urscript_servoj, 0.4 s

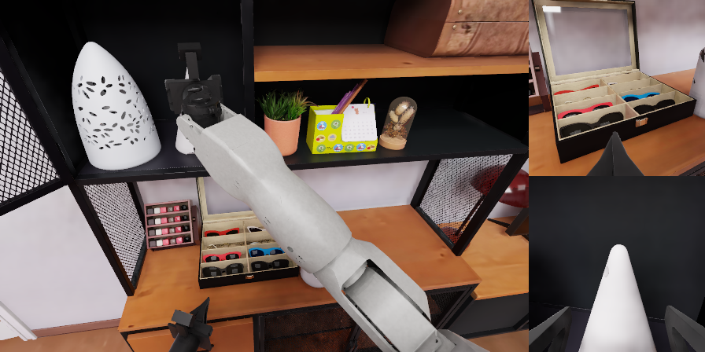R joints -57 8 43 75 -37 -31 -35, 793 231 625, 95 30 -1, 30 -95 -1, 73. L joints -21 9 0 -104 8 -7 14, 519 205 148, 96 -29 0, -29 -96 0, 0. Torso joints -170. Base. Camera 153 59 813, 82 0 -58, 0 -100 1
servoj([-0.9977, 0.1373, 0.7475, 1.3084, -0.6519, -0.5380, -0.6192]) # right
rq_move(48) # right
servoj([-0.3665, 0.1603, -0.0051, -1.8126, 0.1466, -0.1299, 0.2482]) # left
rq_move(255) # left
set_torso([-0.170])
set_base([0.000, 0.000, 0.0000])

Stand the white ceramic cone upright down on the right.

servoj([-1.0024, 0.1293, 0.7634, 1.3085, -0.6640, -0.5334, -0.6211]) # right
rq_move(229) # right
set_base([0.000, 0.000, 0.0002])
